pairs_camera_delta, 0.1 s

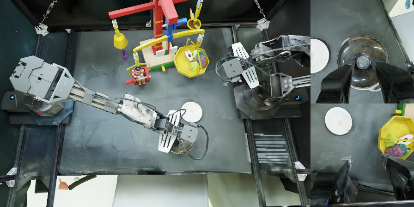R 248 -100 667, -41 22 88, -37 -93 6, 52. L 99 137 718, 54 41 73, -30 91 -29, 27. Camera 828, 0 -29 -96

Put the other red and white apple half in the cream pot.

R: rotation rx=-0.1 ry=+0.1 rz=+0.0 grip=-1 | L: position x=-3 y=+2 z=+5 rotation rx=+0.4 ry=-0.5 rz=+0.1 grip=+19
